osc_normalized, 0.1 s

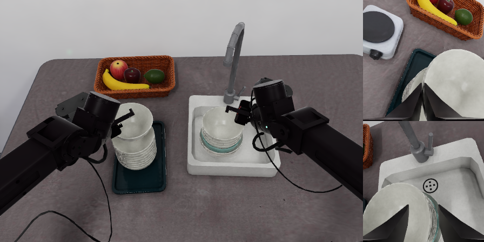R 373 -190 191, 72 10 -68, -15 -94 -30, 32. L 331 183 214, 72 5 -69, 33 -90 29, 2. Camera -116 4 781, 63 -2 -78, -3 -100 -1

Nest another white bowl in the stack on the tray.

[-0.001, 0.003, -0.010, 0.000, 0.000, 0.000, 0.30, 0.001, 0.000, -0.014, -0.003, 0.008, -0.001, 1.00]
